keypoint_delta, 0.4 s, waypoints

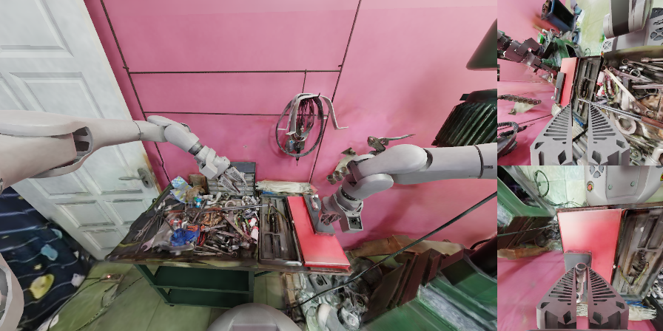R 335 514 405, 9 94 33, -99 6 10, 25. L -34 402 489, 67 74 -3, -74 66 -15, 37. Base. Camera 649, 0 50 86, 100 0 0

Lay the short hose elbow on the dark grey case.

R503510511485501499511499497 L500501499497503499503497501 B500500500
